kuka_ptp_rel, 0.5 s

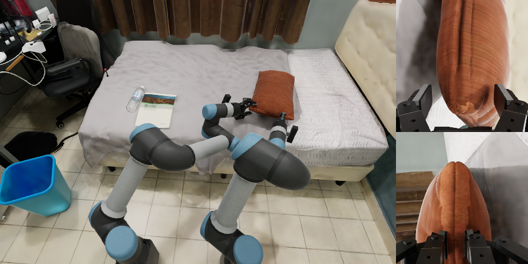R joints -215 -66 118 -221 -73 87, 664 -464 614, 94 -30 -18, -17 6 -98, 13. L joints -222 -45 73 -190 -110 -84, 704 -307 619, 45 -84 -29, 13 -26 96, 60. Camera -211 -69 1475, 64 4 -76, 7 -100 0

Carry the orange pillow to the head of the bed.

R: GRIP(0.0)
L: PTP_REL {A1 -0.05, A2 0.30, A3 -0.40, A4 0.04, A5 0.04, A6 0.05}
L: GRIP(19.5)
